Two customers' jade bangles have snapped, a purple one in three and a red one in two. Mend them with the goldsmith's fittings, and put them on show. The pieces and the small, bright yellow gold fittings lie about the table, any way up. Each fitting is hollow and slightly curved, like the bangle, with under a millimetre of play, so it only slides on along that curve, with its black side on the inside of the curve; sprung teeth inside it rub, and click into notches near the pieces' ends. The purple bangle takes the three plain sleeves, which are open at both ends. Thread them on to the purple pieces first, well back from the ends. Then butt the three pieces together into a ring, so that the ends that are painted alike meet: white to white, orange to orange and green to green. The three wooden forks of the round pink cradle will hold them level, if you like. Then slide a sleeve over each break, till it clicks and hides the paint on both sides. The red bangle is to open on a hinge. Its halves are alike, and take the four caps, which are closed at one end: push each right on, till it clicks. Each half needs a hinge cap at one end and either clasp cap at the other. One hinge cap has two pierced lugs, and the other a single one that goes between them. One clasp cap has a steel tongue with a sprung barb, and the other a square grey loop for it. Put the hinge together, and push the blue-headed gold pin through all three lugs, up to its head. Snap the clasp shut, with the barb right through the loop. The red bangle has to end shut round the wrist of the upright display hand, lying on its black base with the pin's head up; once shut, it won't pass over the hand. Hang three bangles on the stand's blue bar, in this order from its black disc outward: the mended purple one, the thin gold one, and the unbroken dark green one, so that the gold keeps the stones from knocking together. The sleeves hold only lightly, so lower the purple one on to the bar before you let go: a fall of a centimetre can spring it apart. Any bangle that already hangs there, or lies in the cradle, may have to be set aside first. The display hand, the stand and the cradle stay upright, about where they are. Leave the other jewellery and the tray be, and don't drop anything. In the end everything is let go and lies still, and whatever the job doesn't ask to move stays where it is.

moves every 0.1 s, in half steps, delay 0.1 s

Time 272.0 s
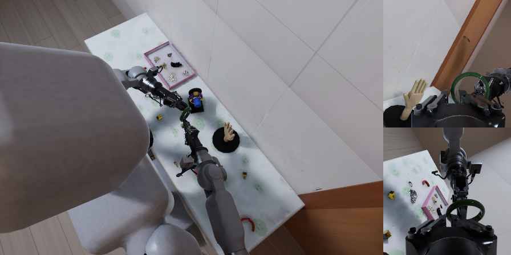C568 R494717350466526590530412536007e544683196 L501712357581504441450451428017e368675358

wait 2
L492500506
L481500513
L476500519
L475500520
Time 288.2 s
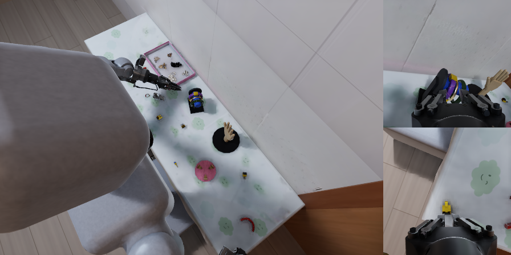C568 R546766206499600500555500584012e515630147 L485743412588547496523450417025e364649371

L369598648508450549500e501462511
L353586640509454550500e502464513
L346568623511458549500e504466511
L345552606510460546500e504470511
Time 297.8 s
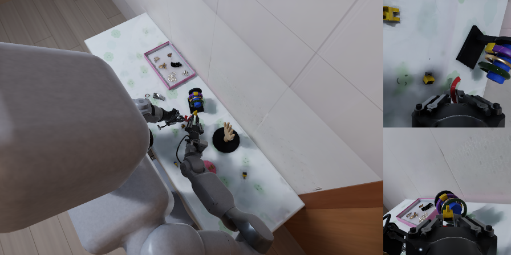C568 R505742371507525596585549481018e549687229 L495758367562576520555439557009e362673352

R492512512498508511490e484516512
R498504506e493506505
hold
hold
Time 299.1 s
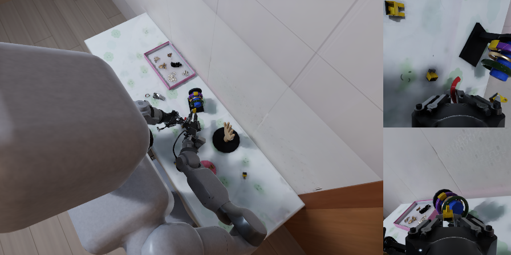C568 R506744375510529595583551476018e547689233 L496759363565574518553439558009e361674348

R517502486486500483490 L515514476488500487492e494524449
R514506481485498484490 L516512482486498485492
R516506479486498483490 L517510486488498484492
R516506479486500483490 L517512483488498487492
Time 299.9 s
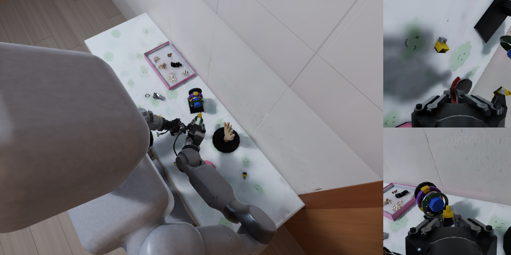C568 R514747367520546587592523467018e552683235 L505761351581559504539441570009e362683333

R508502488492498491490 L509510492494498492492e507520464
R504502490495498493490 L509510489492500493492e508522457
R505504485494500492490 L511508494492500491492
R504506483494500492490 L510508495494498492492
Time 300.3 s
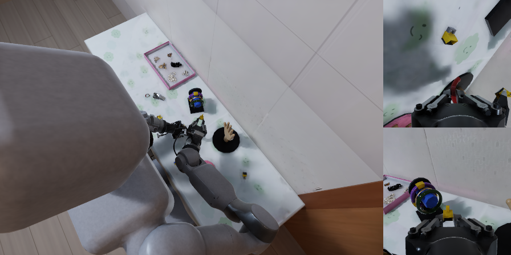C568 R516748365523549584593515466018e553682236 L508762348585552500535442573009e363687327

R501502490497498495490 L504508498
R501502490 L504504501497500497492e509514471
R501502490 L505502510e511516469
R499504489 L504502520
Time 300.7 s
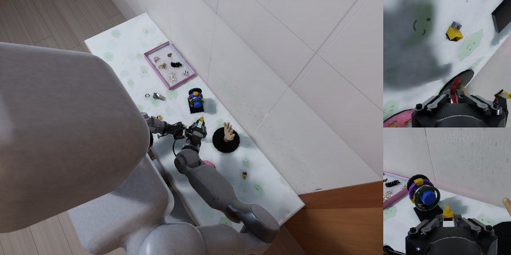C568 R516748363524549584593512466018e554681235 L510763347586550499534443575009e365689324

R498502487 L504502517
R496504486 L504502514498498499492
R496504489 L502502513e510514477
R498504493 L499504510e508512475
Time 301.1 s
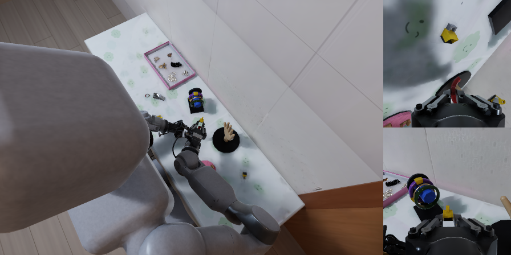C568 R515748362524549584593512466018e554681234 L511762349587550499533444576009e366690322

R500502494 L499502510
R500502494 L496504507
R501504496 L499502504
R500504497 L497504503
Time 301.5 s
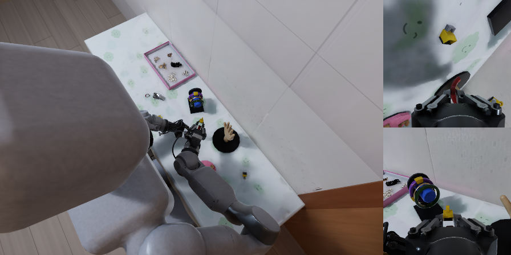C568 R515748361524549584593512466018e554681234 L511762350587550500532443576009e367691320

R500504497 L497504503
R500502497 L497502503
R500502497 L497502503
R500502497 L497502503
R500502497 L497502503
R500502497 L497502503
L497502503
L497502503
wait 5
R502498510 L492502491503502503492
R507498519 L484502481505502504492
R502494528503502505490 L481496494508502509492
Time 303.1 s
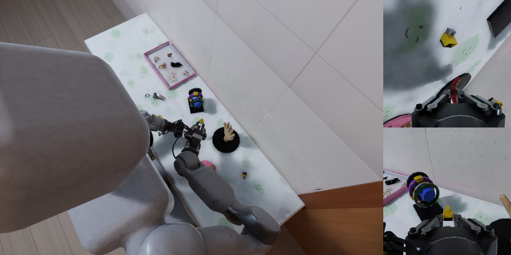C568 R515749362523550583594512467018e554681235 L509763349586551501534442574009e366690320

R498490530508504512490 L480490511509504513492
R491490526511504518490 L482482524511506515492e492490509
R488494524513504519490 L481484528512504516492e493492508
R486494522513506519490 L482482527512502516492
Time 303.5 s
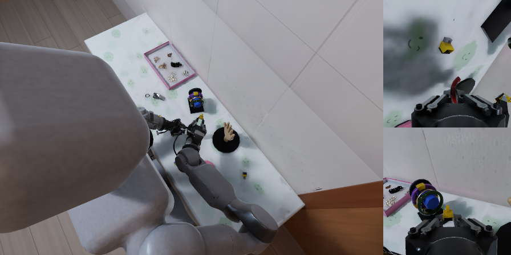C568 R514746368520546586591524466018e552683236 L504763353579562502543442569009e364688322

R486494522511506520490 L482484524512504516492
R486492525511504520490 L483484525512506513492
R489492525513504519490 L482484527512506513492
R488492524513506519490 L481484528512504516492
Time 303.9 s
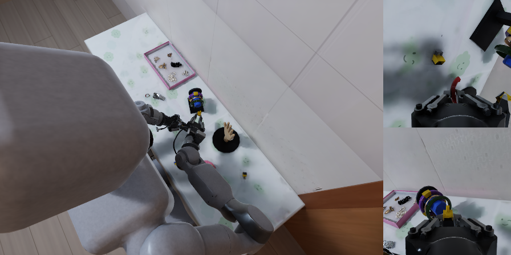C568 R511745372517541590585540466018e549686235 L499761359571570505552442563009e362686326

R487494521513506519490 L483484525512504516492
R493496515508502512490 L495486515508504507492
R494498510505502510490 L497486513506504505492
R491494511508504512490 L491490516508502509492
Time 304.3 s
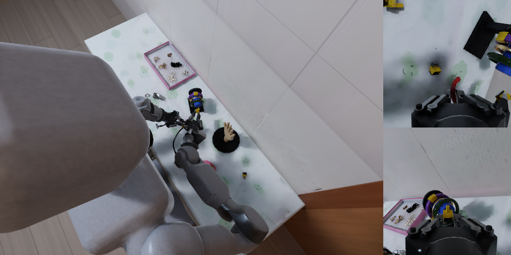C568 R510744375516537592580550466018e547689235 L495760362564576508559444558009e362684331

R488496508508502512490 L494486519509502508492
R493500505505502507490 L501490508
R499500502 L505492510
R495500496 L506492511
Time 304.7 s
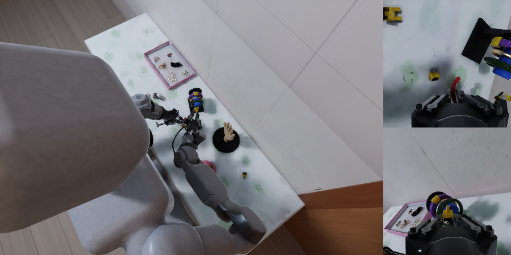C568 R508744376515534593577555468018e545691234 L494758365561578510562444556009e362683334

R497500495 L508494512502500501492
R495502493 L506496511
R494504492 L506496511
R494504492 L505498510
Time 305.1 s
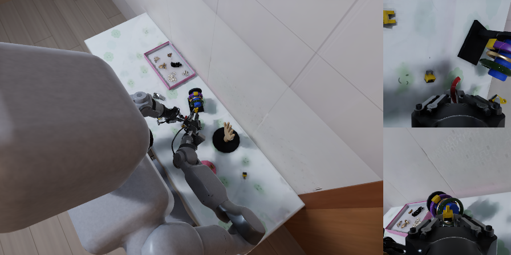C568 R507744375515534593577555468018e545691234 L495758367561579511562445555009e363684335

R495502493 L503498508
R497502497 L505498504
L502498501
hold
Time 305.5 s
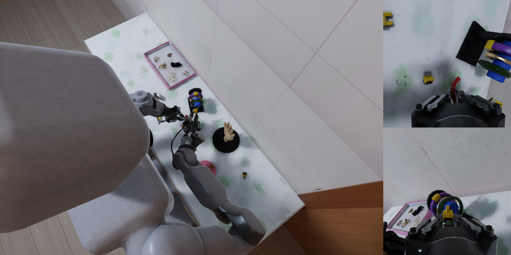C568 R507744374515534593577555467018e545691233 L495757368561579511562444555009e364684336

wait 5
L505498504503502500492
L506498508504502501492
L506498508506500500492
L506500508506500500492
L505500504
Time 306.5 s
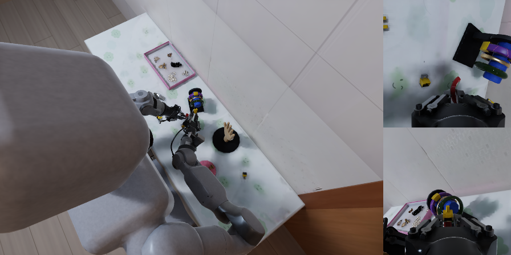C568 R507744374515534593577555467018e545691233 L496757370561578513563443553009e364684337

L503500503
hold
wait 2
L502500504502500501492
L502500504503498503492
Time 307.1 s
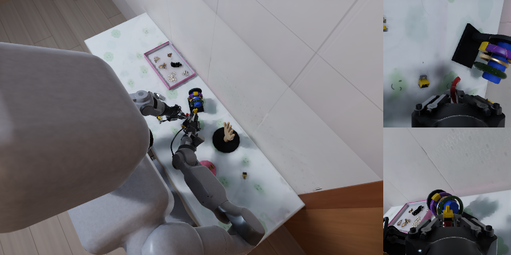C568 R507744374515534593577555467018e545691233 L496757371561578514563442552009e364684337

L502500504
L506496500
L506496502
L504498501
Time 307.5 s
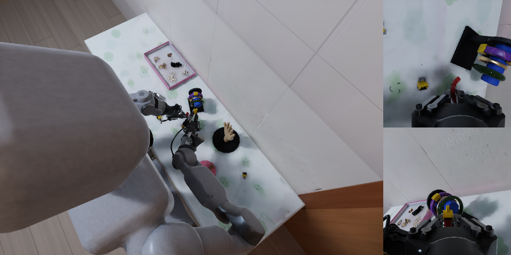C568 R507744374515534593577555467018e545691233 L497757372560579515563442552009e365685338

L503498503
L505498504
L505498507
L506496508
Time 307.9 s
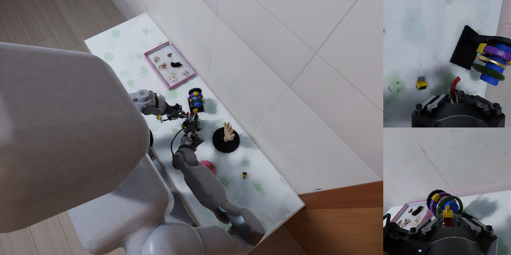C568 R507744374515534593577555467018e545691233 L497757372559579514563443553009e365685338

L503496508
L503496508
L503496508
L502496507
L502496507
L503496508
L503496508
L502496507
L500498503
L500498500
L497498497
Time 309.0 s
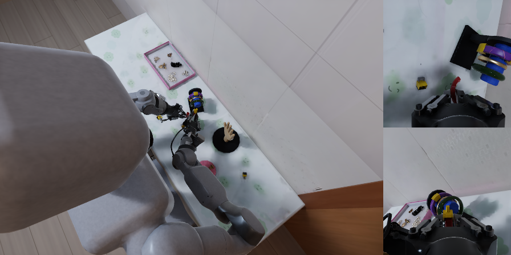C568 R506744374515534593577555467018e545691233 L497757372559579514563443552009e365685338

L497500495
L498500493
R504498501 L501498496
R504498501 L501498496
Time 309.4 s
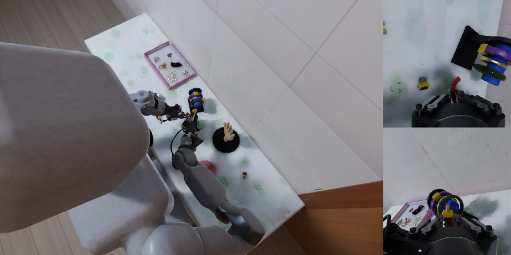C568 R506744374515534593577555468018e545691233 L496757371559579515563443552009e365685338

R504498501
R504498501
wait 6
L500500500496498502492
L498498499492496503492
L502496504
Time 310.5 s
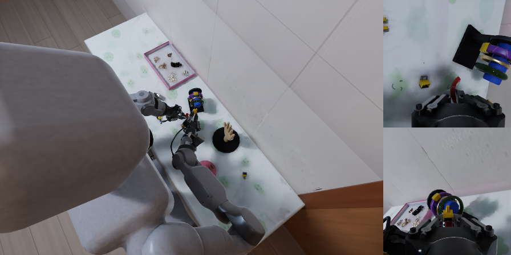C568 R506744374515534593577555467018e545691233 L496757370558580513563445555009e365685338

L505494510
L503496508
L503498508
L502498510
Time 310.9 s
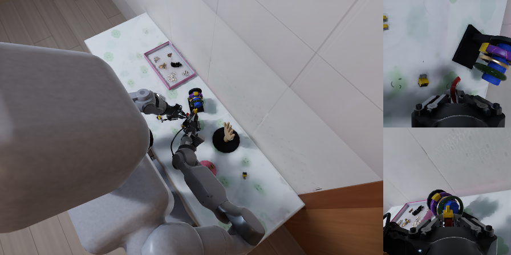C568 R506744374515534593577555467018e545691233 L497756371559580513563445555009e366686338

L502500510
L501500508
L499500507
L499500504
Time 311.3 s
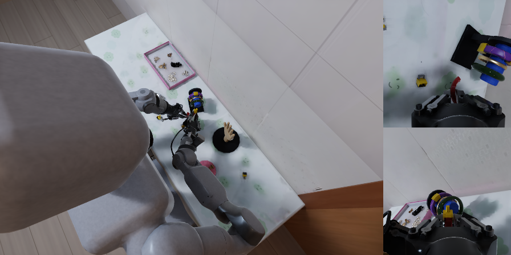C568 R507744374515534593577555467018e545691233 L497756371558580513563445555009e367687339

L499500504
L499500504
L499500504
L499500504
L499500504
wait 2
L502500501495494503492
L502498501488488505492
L503496500485486505492
L503494500485488505492
L503496503492492503492
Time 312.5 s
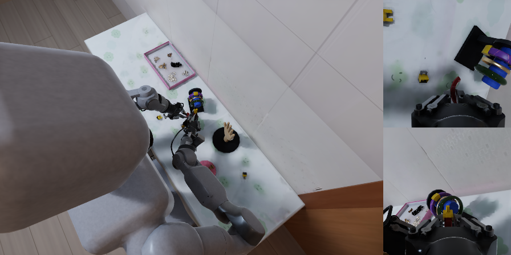C568 R507744374515534593577555467018e545691233 L497755370554584509560455566009e369689340

L503498505
hold
hold
L498500499493494502492
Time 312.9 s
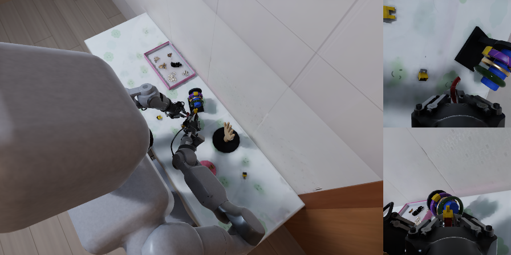C568 R507744374515534593577555467018e545691233 L498755371554584509559455567009e371690340

L500498494485488505492
L501496496483488507492
L503496500485488505492
L502498501492492503492
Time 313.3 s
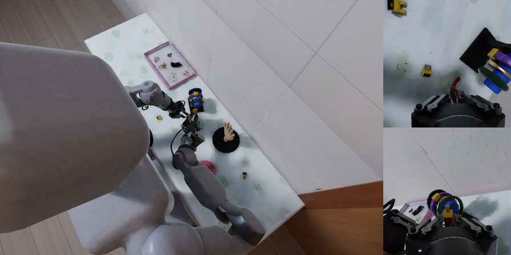C568 R506744374515534593577555467018e545691233 L498754370549587503555466576009e374692341

Le509512489
Le505508488
hold
hold
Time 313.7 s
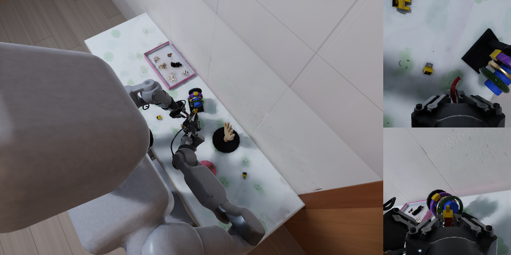C568 R507744374515534593577555467018e545691233 L498754369549587503554467577009e375694340

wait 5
R500500500500500500514
R500500500500500500512
R500500500500500500510
L504498490
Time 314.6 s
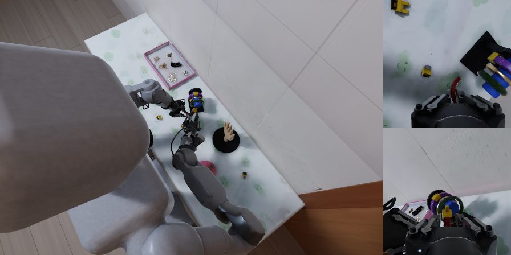C568 R507744374515534593577555467029e545691233 L497755371548587504554466577009e375694340

L502498491
L504498493
L504498493
R498496487 L504498493
R495492475 L501498493
R492492467 L502498494
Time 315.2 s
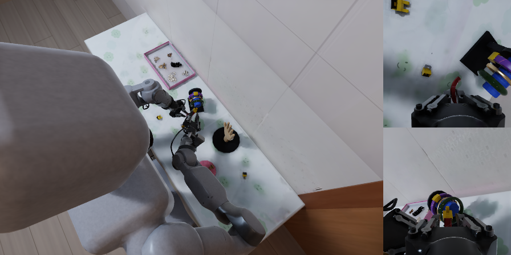C568 R507743372515533593577555467029e545691232 L498755371549587504554467577009e375694340

R489492467 L502498494
R492464472 L501498496
R494436476 L501498496
R495448490 L501498496
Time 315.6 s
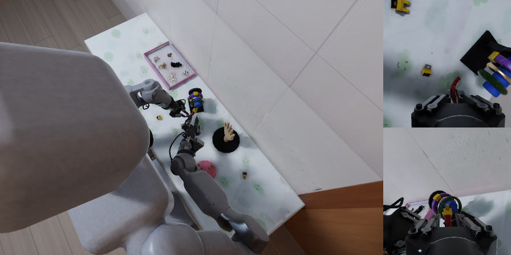C568 R506736366515535593577555467029e547689228 L498755371549587504554467577009e375694340

R496478499 L501498496
L501498496
L501498496
hold
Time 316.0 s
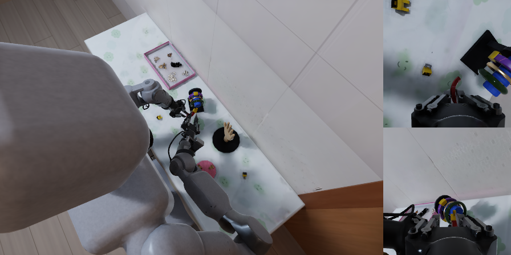C568 R505733366515534593577556468029e549687227 L498754370549587504554467577009e375694340

hold
R503506497498496496500e506492500
R509518489494488489500e523474498
R521534476489478480500e542450497
R539552457484472470500e558424492
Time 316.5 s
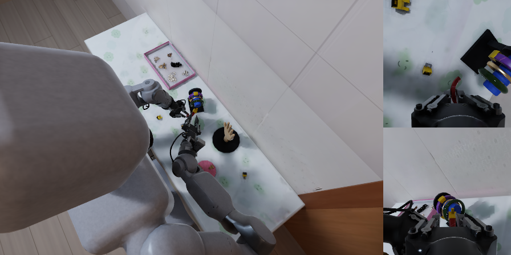C568 R506737363509537593583548473029e554680226 L498754370549587504554467577009e375694340

R564568439476468466500e564404487
R590580414468466464500e564384478
R624580390463470463500e557372468
R648574366459476467500e545366460
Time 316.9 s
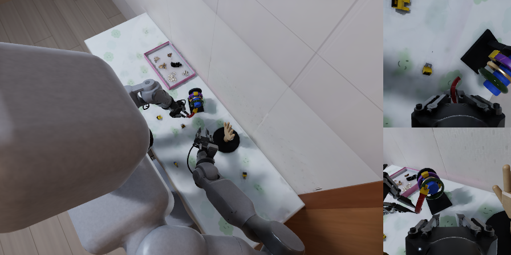C568 R523752346499555584597521488029e565659221 L498754370549587504554467577009e375694340

R661560348457484473500e531368452
R663542339457490479500e516376445
R650524339462496486500e503390444
R632508350465504491500e493406447
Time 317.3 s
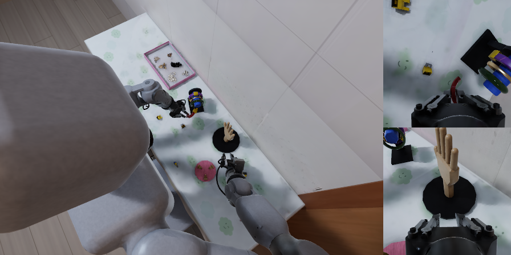C568 R555762313502577563600503493029e569635211 L498754370549587503554467577009e375694340

R603500369471506496500e490426454
R570494404481506497500e489448464
R541498440489504498500e493472478
R512498476e497490492
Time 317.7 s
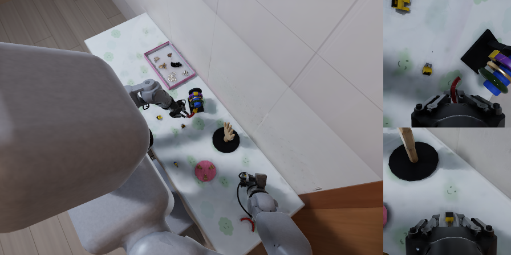C568 R570762292506586550599500490029e568623204 L498754370549587503554467577009e375694340

R504500495
hold
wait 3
R497514503496500502507
R498526509493500502507
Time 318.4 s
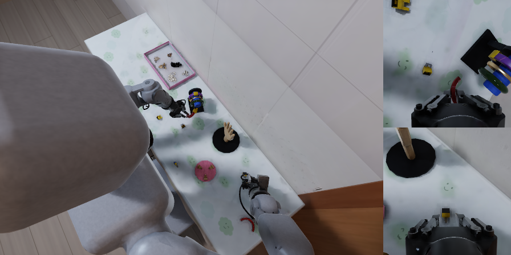C568 R570763292505587549599500489031e568623205 L498754370549587503554467577009e375694340

R499530513493500502505
R502530513493500499500
R503518508
R502514510497500500500
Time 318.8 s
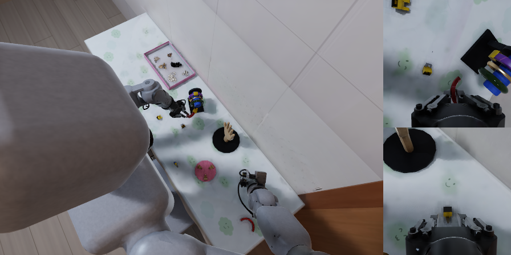C568 R570768294505589545599500490036e570626211 L498754370549587503554467577009e375694340

R503518508
R501518511
R500510506
R502506507
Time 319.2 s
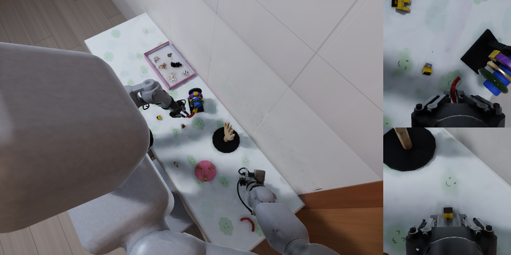C568 R570772295504590544599500490036e571628214 L498754370549587503554467577009e375694340

R503508508
R502510510
R502510510
R503508508
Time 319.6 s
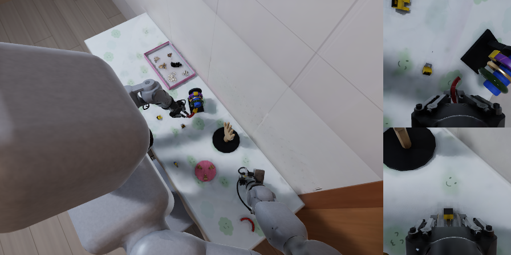C568 R570774296504590544599500490036e571629215 L498754370549587503554467577009e375694340

R502506507
R503504505
R502500504
R502498504
